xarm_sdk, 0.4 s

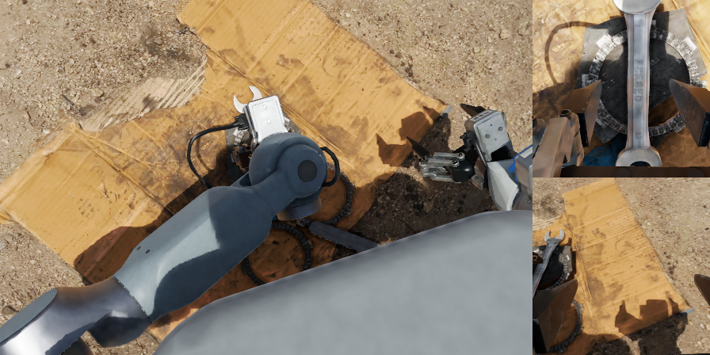R 303 -295 225, 76 18 -63, 23 -97 -1, 95. L 386 -57 78, 37 1 -93, 0 -100 -1, 55. Camera 97 29 1208, 20 -7 -98, -31 -95 0
right.set_servo_cartesian([302.7, -294.8, 225.0, -179.0, -51.1, 12.5])
right.set_gripper_position(793)
left.set_servo_cartesian([385.8, -57.0, 78.0, -179.6, -21.9, -0.2])
left.set_gripper_position(461)

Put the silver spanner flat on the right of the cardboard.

right.set_servo_cartesian([320.5, -244.7, 200.9, -177.7, -46.6, 9.1])
right.set_gripper_position(716)
left.set_servo_cartesian([373.3, -10.3, 103.1, -180.2, -24.9, -3.3])
left.set_gripper_position(523)
